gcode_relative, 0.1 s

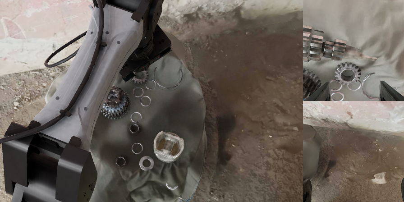R 280 -353 304, 49 0 -87, 1 -100 1, 98. L 385 -17 50, 4 -5 -100, 28 -96 6, 52. Camera 92 60 764, 29 -10 -95, -33 -95 0

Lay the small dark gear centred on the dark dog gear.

T1 G91 G1 X0.0 Y0.0 Z0.0 A0.0 B0.0 C0.0 S98.2
T2 G91 G1 X-0.5 Y0.1 Z-1.0 A0.1 B0.1 C0.0 S51.5
